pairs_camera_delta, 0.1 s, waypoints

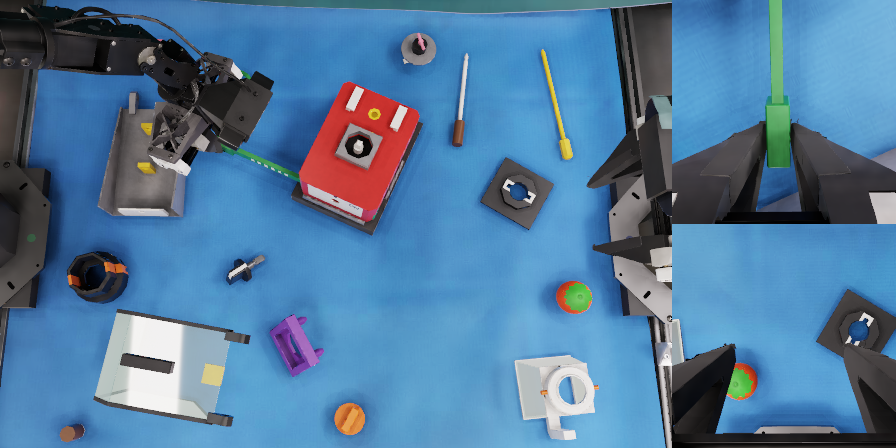R 263 -10 586, -51 19 84, 1 -97 23, 59. L -155 -109 792, 22 34 92, -41 88 -23, 11. Camera 790, 1 -22 -97

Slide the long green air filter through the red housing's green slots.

R: position x=+0 y=-1 z=+1 rotation rx=+0.1 ry=+0.1 rz=+0.0 grip=+1 | L: position x=+6 y=+3 z=-1 rotation rx=+0.5 ry=+0.0 rz=-0.6 grip=-11
